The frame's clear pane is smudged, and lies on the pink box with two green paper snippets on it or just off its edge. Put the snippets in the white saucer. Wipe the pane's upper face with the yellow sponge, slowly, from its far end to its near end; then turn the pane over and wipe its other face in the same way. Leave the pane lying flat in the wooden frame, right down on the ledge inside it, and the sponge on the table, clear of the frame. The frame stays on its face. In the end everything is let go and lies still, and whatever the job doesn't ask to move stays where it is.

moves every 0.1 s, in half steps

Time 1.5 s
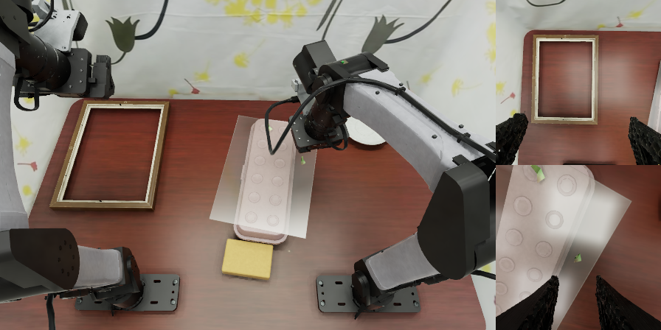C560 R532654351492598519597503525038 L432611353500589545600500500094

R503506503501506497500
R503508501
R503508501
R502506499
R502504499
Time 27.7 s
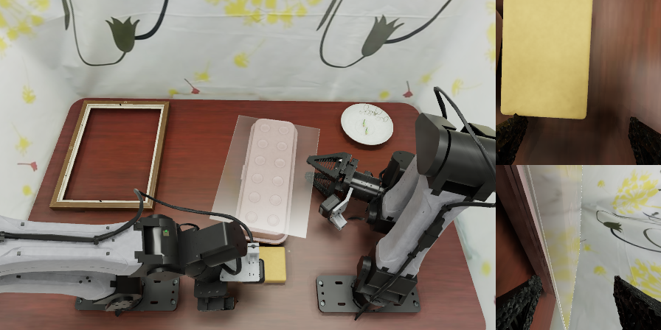C560 R532667342411511544488401501070 L495681286540592502504500400094

hold
hold
hold
R499500498500500500460 L496498506500502500500
R499500498500500500460 L491498510
R499500498500500500460 L488498515500504500500
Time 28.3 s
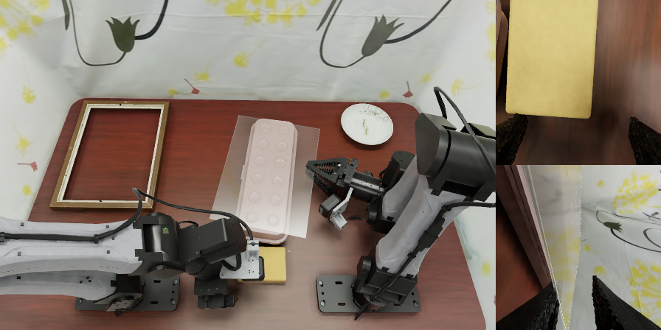C560 R533667342411511544488401501026 L495680287540591502504500400094

R499500498500500500469 L488498515
R500500500500500500479 L488498515501506502500
L490500514499506503500
L492500507499506503500
L494500500499506503500
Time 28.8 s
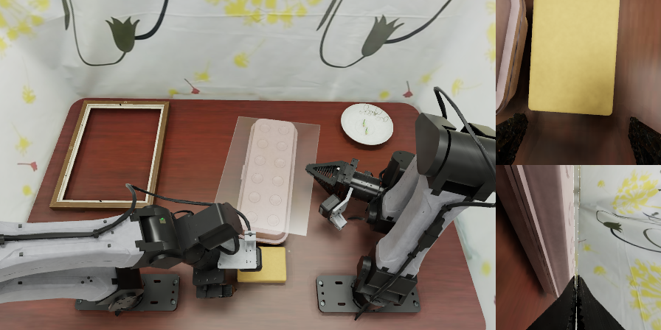C560 R532667342411511544488401501002 L494680291541591502504501400094

L502500493499506503500
L510500492
L519500493
L528494496
L529486498
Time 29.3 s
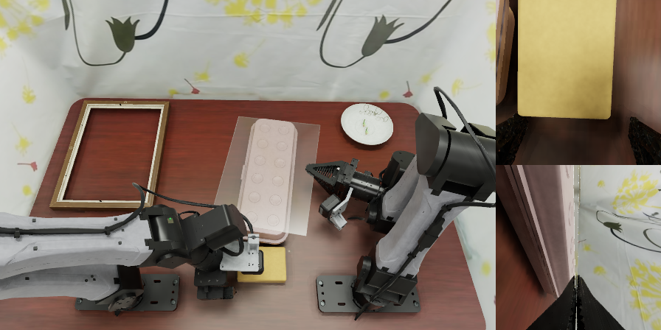C560 R532667342411511544488401501002 L495682291538592500501500400094

L524484502
L520486497501492497500
L519490489501486497500
L523490483501478497500
L526490484504470499500
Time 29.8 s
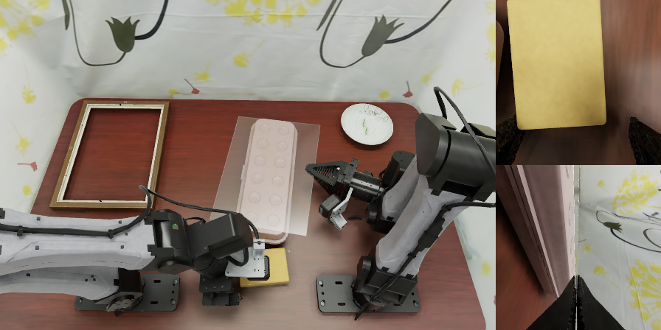C560 R532667342411511544488401501002 L497681287540592499503498400094

L530492489504462499500
L534490494504458499500
L540488500505454496500
L543486501507454495500
L548486510507464495500
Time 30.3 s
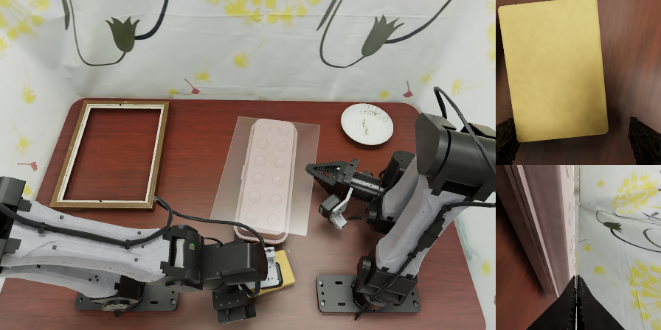C560 R532667342411511544488401501002 L502682282537593506520498402094

L551486522506472493500
L553486529506482493500
L554486531506490493500
L545486530507492495500
L537486525507496495500
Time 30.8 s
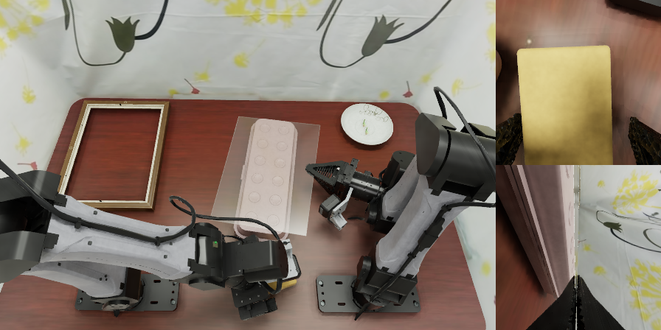C560 R532667342411511544488401501002 L510681285537593508527498404094

L525488516507500495500
L516492513506500498500
L512492510
L510492509
L512492508
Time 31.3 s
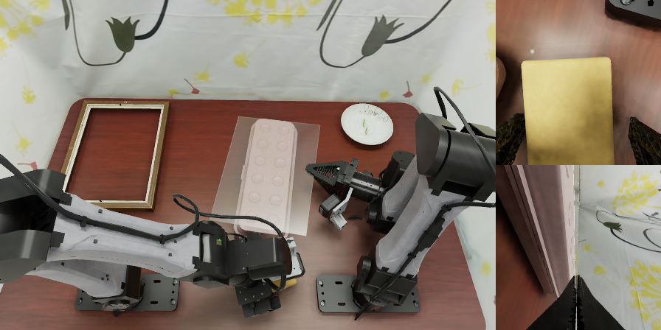C560 R532667342411511544488401501002 L512681286538592509526498403094

L509492507
L507494508
L503496508
L498500507
L498500505
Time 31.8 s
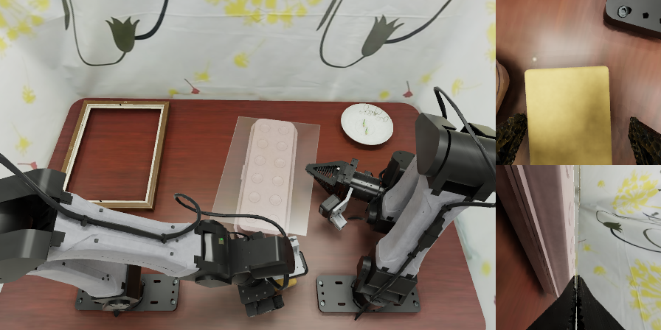C560 R532667342411511544488401501002 L513680286539592510526499404094

L498502505
L497502503
hold
hold
hold
hold
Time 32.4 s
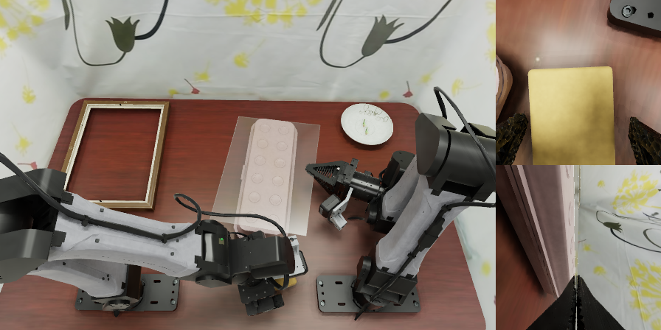C560 R532667342411511544488401501002 L513680287538592511527500404094

L497500499500500500461
L497500499500500500461
L497500499500500500480
L497500499500500500494
L497500499500500500494
L497500499500500500494
L497500499500500500504
hold
L497480499
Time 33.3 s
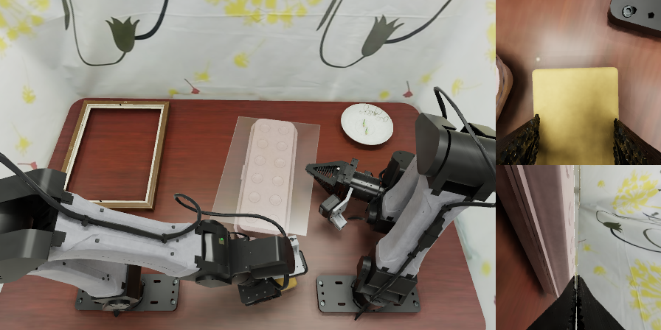C560 R532667342411511544488401501002 L513680287538592511527500404061

L499458498
L499408498
L502364499
L493358528
L476378556498502507500
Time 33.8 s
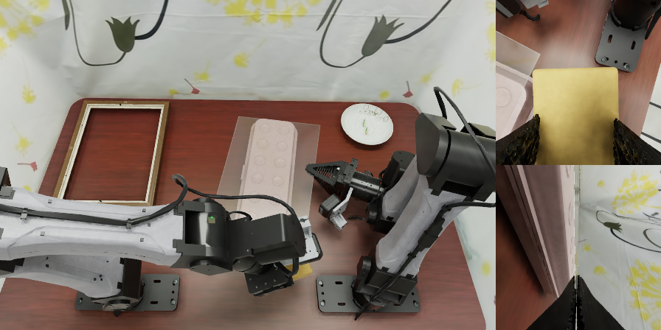C560 R532667342411511544488401501002 L518657291545588514529500404061

L458442599497508514500
L456486617494516513500
L466510621493524509500
L484514619491532503500
L501508619492536496500
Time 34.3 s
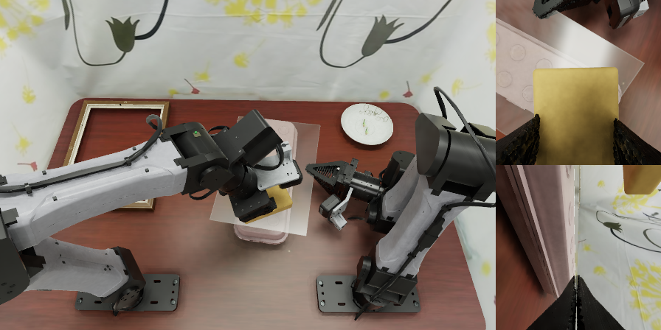C560 R532667342411511544488401501002 L510653322538591516533503405061

L509502622492536490500
L512500624493536488500
L512500626493534488500
L510502624493534486500
L509504622491532486500
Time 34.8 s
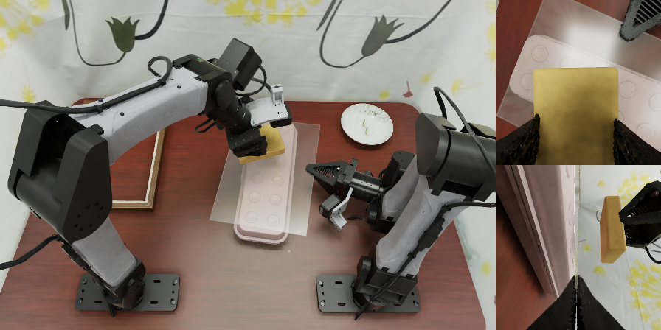C560 R532667342411511544488401501002 L508654355543590513523503403061

L507512612489530487500
L506520602487526488500
L509538552486522490500
L510552509484518491500
L512548474485514493500
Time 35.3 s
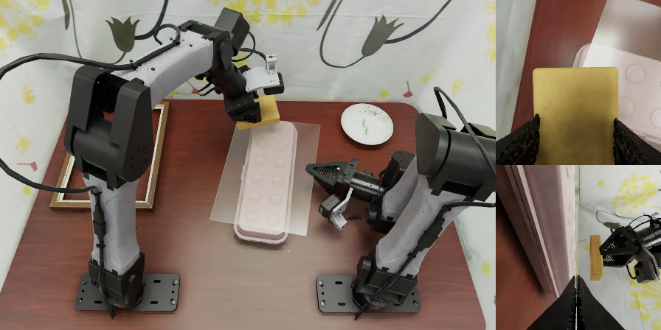C560 R532667342411511544488401501002 L507657376545588511515504401061

L515540471485512493500
L513536472485508493500
L515530477486508492500
L515528477486506492500
L515528477486506492500
L515528477486506492500
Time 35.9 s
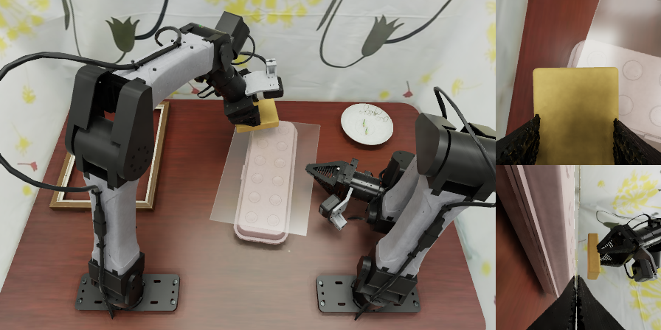C560 R532667342411511544488401501002 L507659375545589508513503401061

L514526480486506492500
L513522484488506492500
L511512490493504494500
L508504493496502495500
L504498499
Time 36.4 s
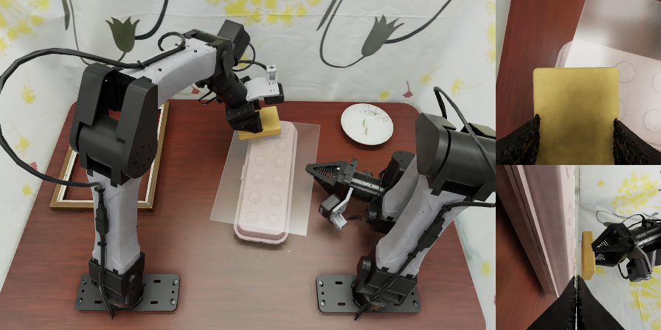C560 R532667342411511544488401501002 L509663372548587502510497401061

hold
hold
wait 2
L501510502
L503522501
L502526499
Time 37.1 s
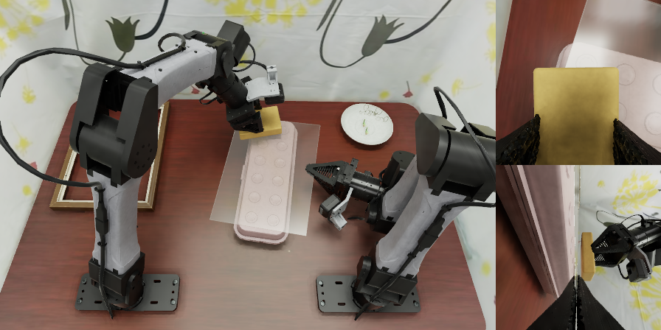C560 R532667342411511544488401501002 L509664372549587502510497401061

L499522498
L500516494
L498512488
L495512476
L491504465
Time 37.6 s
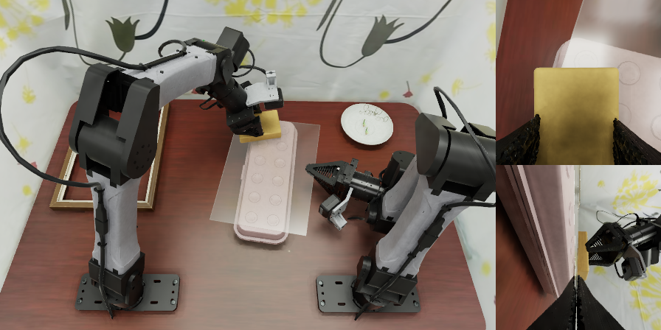C560 R532667342411511544488401501002 L509666372551586504510499401061

L485504454
L482504445496498506500
L480504435492498507500
L481504430490498508500
L483504432488498509500
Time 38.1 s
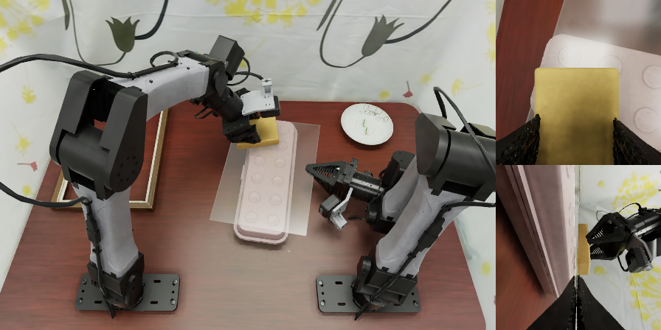C560 R532667342411511544488401501002 L508665366552585507509502400061

L483504432488496509500
L481504432490496508500
L481504430490496508500
L481504432491496510500
L482504434491496510500
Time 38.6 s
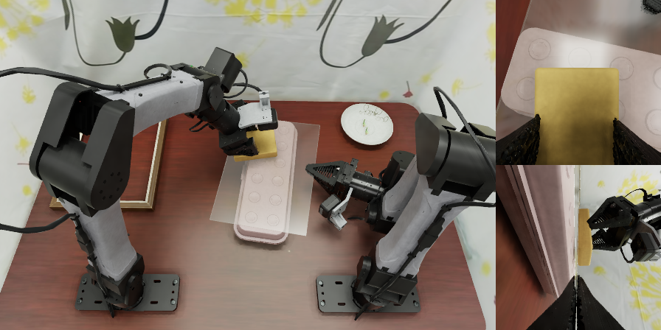C560 R532667342411511544488401501002 L506665359553585506509501400060

L481504437491496510500
L479504437491496510500
L479502437493494509500
L478504436493494509500
L477504438493494511500
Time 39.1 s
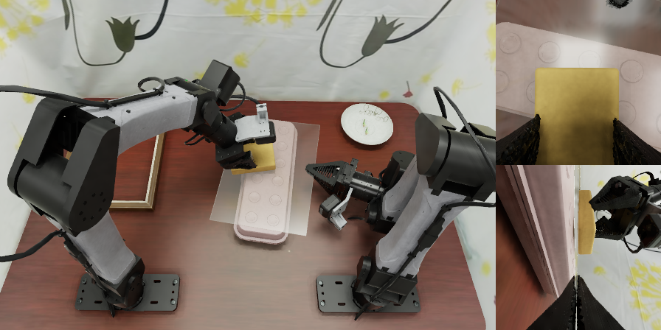C560 R532667342411511544488401501002 L505665349553585504508500400060

L478504440493494511500
L477504443493494511500
L475504443495494510500
L475504445495494510500
L475504445496494512500
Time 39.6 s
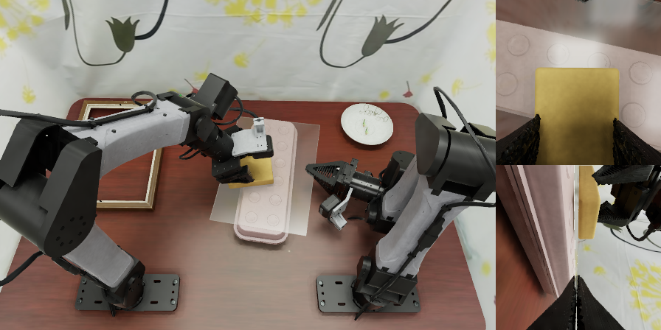C560 R532667342411511544488401501002 L503665341553585503508499400060

L476506447498494511500
L474506448498492511500
L475506450497492510500
L473506450497492510500
L474506452497492510500
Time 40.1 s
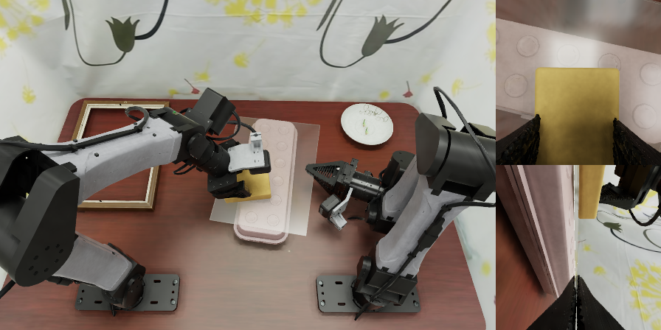C560 R532667342411511544488401501002 L502665332553585502508498400060

L474506452498492511500
L476506451498492511500
L474506452498492511500
L473506450498492511500
L472508453497492510500
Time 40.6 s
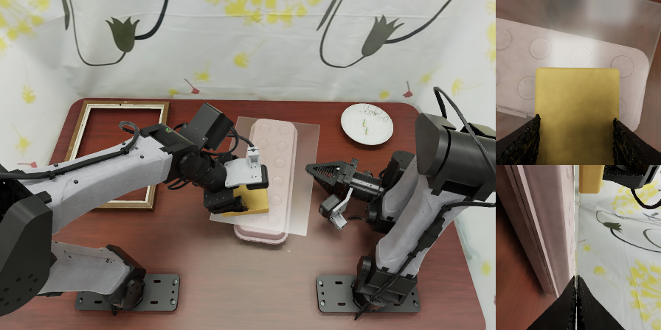C560 R532667342411511544488401501002 L500665323553585502507498400060

L472508453499492509500
L472508453497492510500
L473508457498492511500
L475510460498492511500
L473480474498490511500
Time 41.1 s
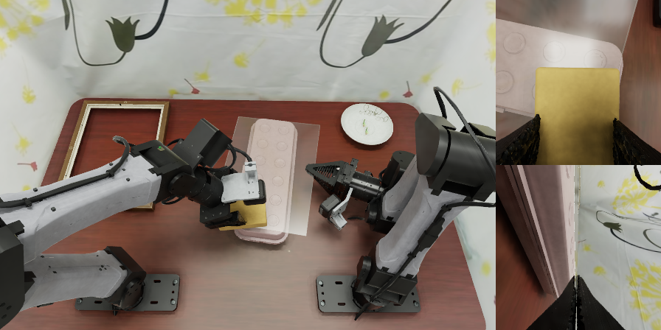C560 R532667342411511544488401501002 L499665317553585502507498400060

L472450487498490511500
L486442520500492511500
L507440553501492508500
L518452572502494506500
L507478555501494508500
